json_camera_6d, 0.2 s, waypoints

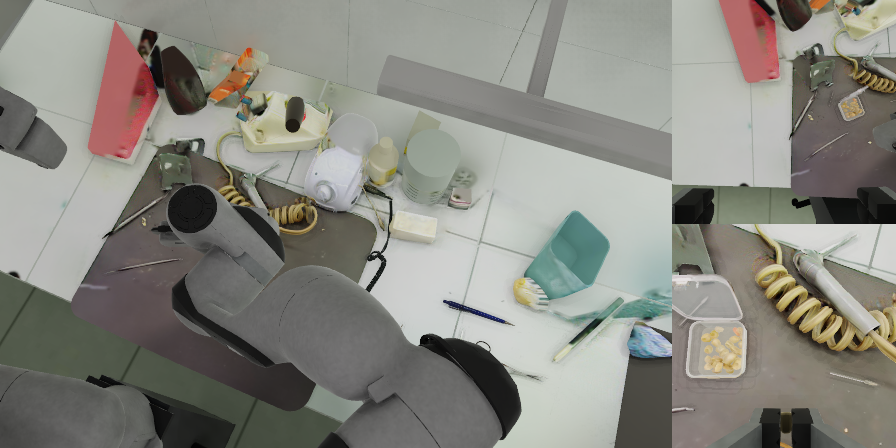R -200 29 1086, -2 18 98, 100 -1 2, 6. L -463 -107 863, 1 32 95, 93 33 -13, 78. Camera 1105, 0 -36 -93
{"right": {"position": [-0.200, 0.029, 1.086], "rotation": [-0.009, -0.984, 0.176, 1.000, -0.006, 0.021], "gripper": 0.006}, "left": {"position": [-0.463, -0.107, 0.863], "rotation": [0.357, -0.885, 0.298, 0.934, 0.334, -0.127], "gripper": 0.078}}

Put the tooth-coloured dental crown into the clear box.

{"right": {"position": [-0.244, 0.008, 1.106], "rotation": [-0.003, -0.993, 0.120, 1.000, -0.003, 0.006], "gripper": 0.002}, "left": {"position": [-0.463, -0.107, 0.863], "rotation": [0.357, -0.885, 0.298, 0.934, 0.334, -0.127], "gripper": 0.078}}
